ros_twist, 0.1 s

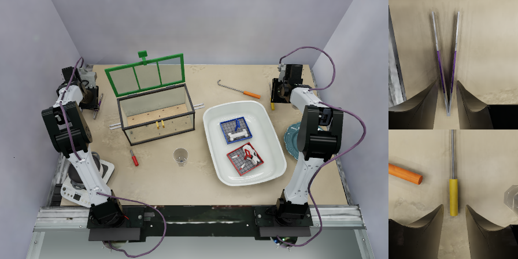R 497 -349 60, 63 -3 -78, -6 -100 0, 31. L 480 467 23, 49 1 -87, 0 -100 -1, 25. Camera -150 22 976, 47 0 -88, -1 -100 0

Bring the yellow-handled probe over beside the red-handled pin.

right_twist: {linear: {x: 0.000, y: 0.000, z: 0.000}, angular: {x: 0.00, y: 0.00, z: 0.00}}
right_gripper: {position: 0.032}
left_twist: {linear: {x: 0.000, y: 0.000, z: 0.000}, angular: {x: 0.00, y: 0.00, z: 0.00}}
left_gripper: {position: 0.026}
